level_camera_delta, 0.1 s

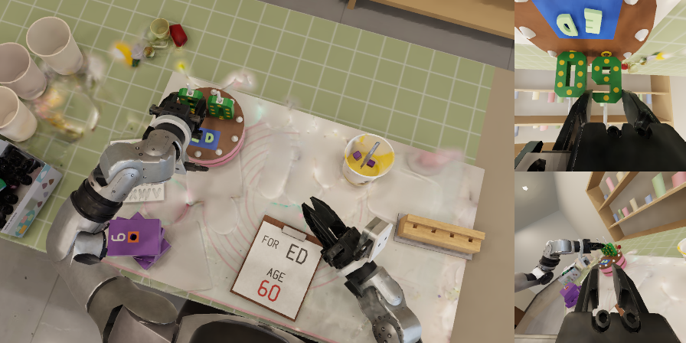R 84 781 150, -61 -9 79, 64 54 55, 17. L -114 807 338, 16 58 80, -98 -1 21, 40. Camera 924, 0 97 25, 100 0 0

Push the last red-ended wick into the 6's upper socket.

R500500500500500500501 L501507499500500500460
